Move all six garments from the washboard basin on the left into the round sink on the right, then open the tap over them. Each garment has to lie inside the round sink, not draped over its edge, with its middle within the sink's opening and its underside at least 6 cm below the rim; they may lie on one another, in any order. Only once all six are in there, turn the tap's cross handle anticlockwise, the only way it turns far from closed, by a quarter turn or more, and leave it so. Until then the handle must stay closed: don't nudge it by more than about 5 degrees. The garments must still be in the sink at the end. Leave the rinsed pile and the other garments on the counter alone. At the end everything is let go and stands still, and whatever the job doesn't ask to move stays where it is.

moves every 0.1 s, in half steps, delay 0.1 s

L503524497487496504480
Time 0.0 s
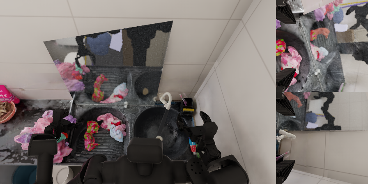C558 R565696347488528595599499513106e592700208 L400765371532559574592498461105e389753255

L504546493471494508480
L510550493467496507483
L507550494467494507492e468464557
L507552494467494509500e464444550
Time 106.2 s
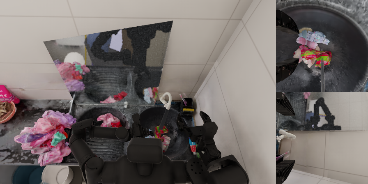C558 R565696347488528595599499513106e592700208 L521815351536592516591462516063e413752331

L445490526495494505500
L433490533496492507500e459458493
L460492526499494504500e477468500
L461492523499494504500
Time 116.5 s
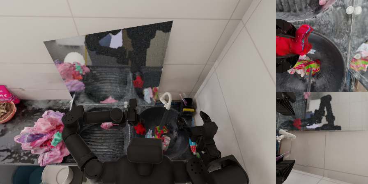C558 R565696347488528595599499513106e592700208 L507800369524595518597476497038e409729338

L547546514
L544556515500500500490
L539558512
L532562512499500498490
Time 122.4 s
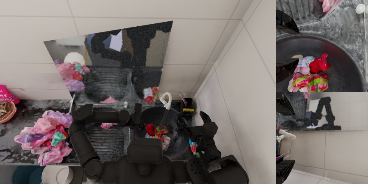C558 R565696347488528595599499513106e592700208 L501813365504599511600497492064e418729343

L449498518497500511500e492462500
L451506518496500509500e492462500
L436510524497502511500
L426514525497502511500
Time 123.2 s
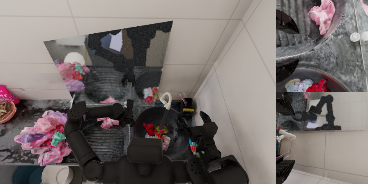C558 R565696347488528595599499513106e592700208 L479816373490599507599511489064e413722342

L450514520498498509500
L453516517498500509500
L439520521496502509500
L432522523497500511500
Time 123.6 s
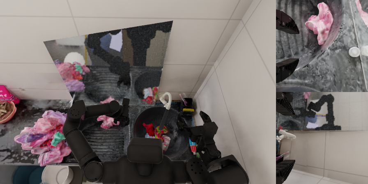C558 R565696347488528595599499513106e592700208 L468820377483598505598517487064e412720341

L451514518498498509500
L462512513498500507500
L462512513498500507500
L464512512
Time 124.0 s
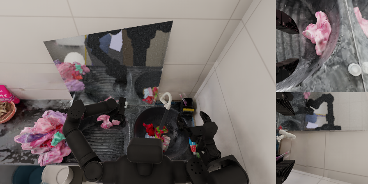C558 R565696347488528595599499513106e592700208 L458823380478597503597523487064e412720341

L472510510499500504500
L474508505e505492503
L480508503499500502500e505492503
L483504505
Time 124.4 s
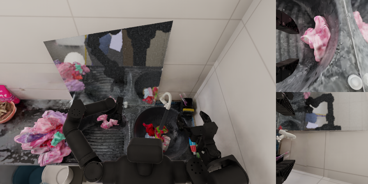C558 R565696347488528595599499513106e592700208 L453824382476597503596524487064e412719341

L487504506499502502500
L488504503
L488504503499500504500
L487506504
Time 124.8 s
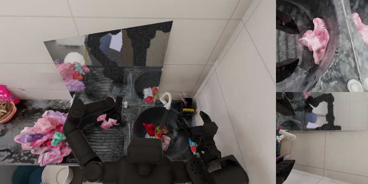C558 R565696347488528595599499513106e592700208 L451825383474597502596526486064e413719342

L488504501
L493504498
L495504497
L498504499
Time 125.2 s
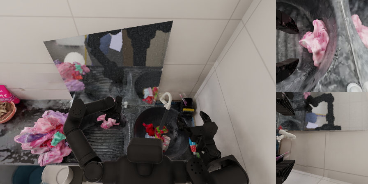C558 R565696347488528595599499513106e592700208 L450825384473596502595527486064e413720342

L497502497
L497502497
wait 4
L491528505502496499500
L481558507502492501500
L482550503501494502500
L488548501
L488550508502496499500
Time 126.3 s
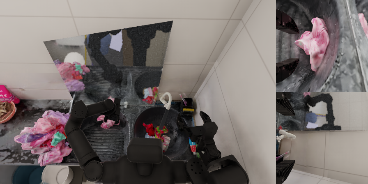C558 R565696347488528595599499513106e592700208 L446835385473596503596527489064e414724342

L486550502
L494528502
L496522501
L497524503
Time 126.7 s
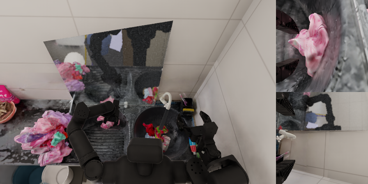C558 R565696347488528595599499513106e592700208 L444842385473596502596528491064e416728342

L494526500
L496520501
L497516503
L499514502
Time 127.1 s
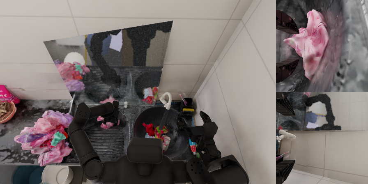C558 R565696347488528595599499513106e592700208 L443847385473596502596528491064e417730343

L499512502
L501510502
L498510501
L496512501
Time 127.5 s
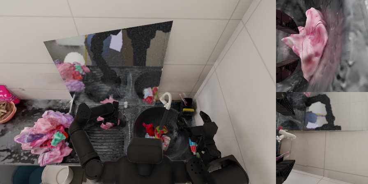C558 R565696347488528595599499513106e592700208 L442849385473596502596527491064e417731343

L498508501
L498506501
L496504501
L496504499
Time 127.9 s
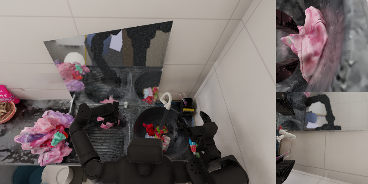C558 R565696347488528595599499513106e592700208 L443850385473596502596527491065e418732343

L496502499
L498502499
L498502499
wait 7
L498502499500500500460
L498502499500500500460
L501504498500500500460
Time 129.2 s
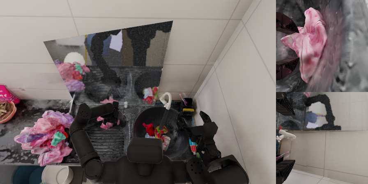C558 R565696347488528595599499513106e592700208 L441849386472596503596528491052e418732343

L509504495499500498460
L507504496499500498460
L507504496499500498460
L515480494
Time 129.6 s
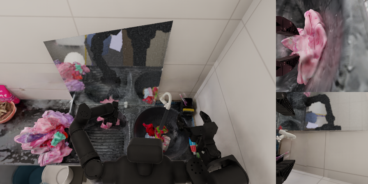C558 R565696347488528595599499513106e592700208 L441849386471596503595529492047e417731343

L521454494
L524426497500500494490
L516410504502500491490
L510402506503500489490
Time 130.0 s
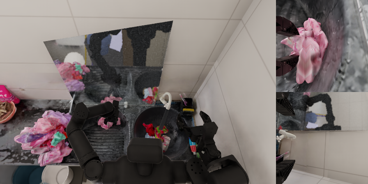C558 R565696347488528595599499513106e592700208 L443840384473596502596527492046e413726341

L512398505504500486490
L513396503506500486490
L515396502507502488490
L527402494504502486490
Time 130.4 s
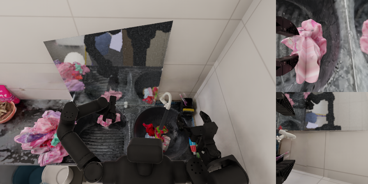C558 R565696347488528595599499513106e592700208 L445818383482598504598518493046e403716335

L540404487506500484490
L559418475507500479490
L574428467508500475490
L571446465507500479490
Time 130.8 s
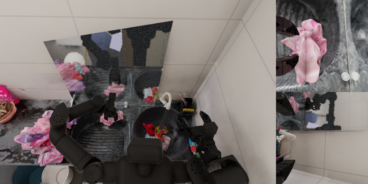C558 R565696347488528595599499513106e592700208 L454804378494600506600506494046e397711330

L564458470505500482490
L560466469504500484490
L560466471506500484490
L560466469506502484490
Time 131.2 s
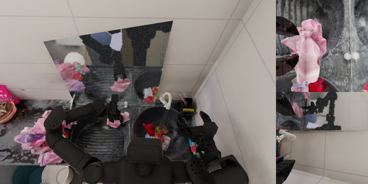C558 R565696347488528595599499513106e592700208 L466797371506599509600494495046e394710326

L555468472504502486490
L535476484504500491490
L530480487504500493490
L530480487504500493490
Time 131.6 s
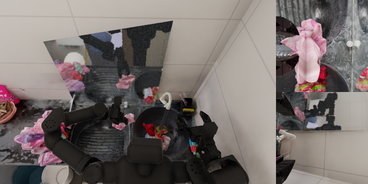C558 R565696347488528595599499513106e592700208 L475793366514598511599486495046e393710324

L531480485502502491490
L524482489502500493490
L519486495
L517488493503500495490
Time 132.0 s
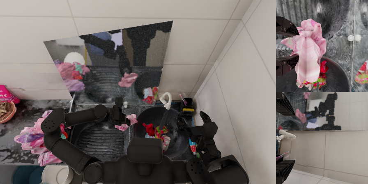C558 R565696347488528595599499513106e592700208 L480790363518597512598482495046e392710324

L515488496
L513490496
L512490497501502498490e498510501
L511490495e498512499
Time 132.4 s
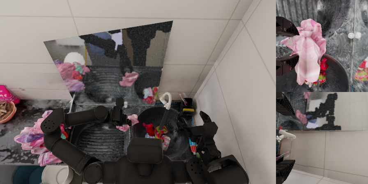C558 R565696347488528595599499513106e592700208 L482789362520597513598480495046e392710324

L511492495501500496490
L510492497
L506494500
L504494501
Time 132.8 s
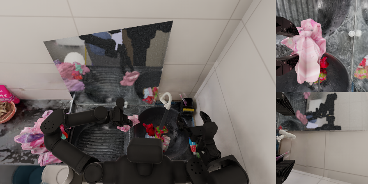C558 R565696347488528595599499513106e592700208 L483788361521597513598479495045e392711324

L504496501
L504496501
L504496501
L502496501
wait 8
L530504496501500502490
L559508490504498505490
L572514482502500506490
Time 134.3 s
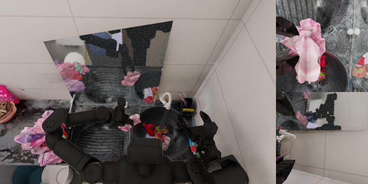C558 R565696347488528595599499513106e592700208 L489788362520597515598480496045e396711328

L546510485
L542512488501498504490
L557516488504496505490
L571518480502500506490
